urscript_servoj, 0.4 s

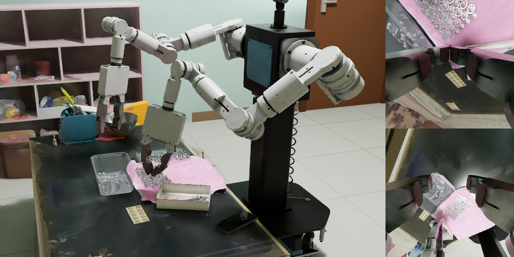R joints -18 85 68 -52 26 109 65, 692 -240 195, 18 5 -98, -77 -62 -17, 101. L joints -135 -110 153 -78 -20 106 58, 571 38 74, 26 -3 -97, -74 63 -22, 14. Camera 986 1676 887, -32 -88 -34, -94 34 0
servoj([-0.3068, 1.4773, 1.1901, -0.9115, 0.4583, 1.9070, 1.1408]) # right
rq_move(0) # right
servoj([-2.3498, -1.9133, 2.6695, -1.3545, -0.3417, 1.8551, 1.0158]) # left
rq_move(220) # left

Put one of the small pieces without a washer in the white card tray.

servoj([-0.3156, 1.4746, 1.1897, -0.9295, 0.4632, 1.9094, 1.1483]) # right
servoj([-2.3508, -1.9035, 2.6658, -1.3866, -0.3451, 1.8795, 1.0120]) # left
